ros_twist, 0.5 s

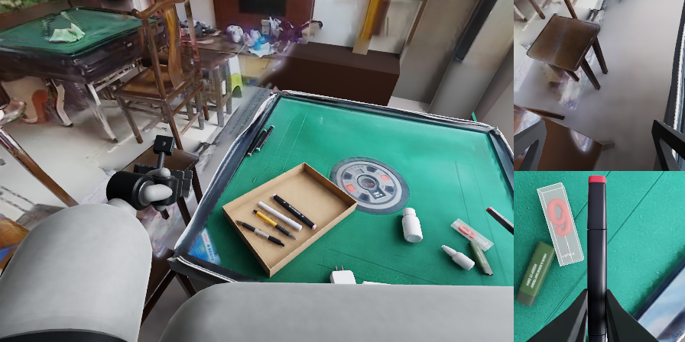R 368 -551 74, 32 11 -94, 31 -95 0, 14. L 519 311 104, 74 14 -66, 1 -98 -20, 89. Base. Camera 59 57 605, 70 2 -72, 2 -100 -1

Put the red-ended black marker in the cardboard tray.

right_twist: {linear: {x: 0.006, y: 0.003, z: 0.005}, angular: {x: 0.00, y: -0.01, z: 0.00}}
right_gripper: {position: 0.000}
left_twist: {linear: {x: 0.000, y: 0.000, z: 0.000}, angular: {x: 0.00, y: 0.00, z: 0.00}}
left_gripper: {position: 0.089}
cmd_vel: {linear: {x: 0.000, y: 0.000}, angular: {z: 0.000}}
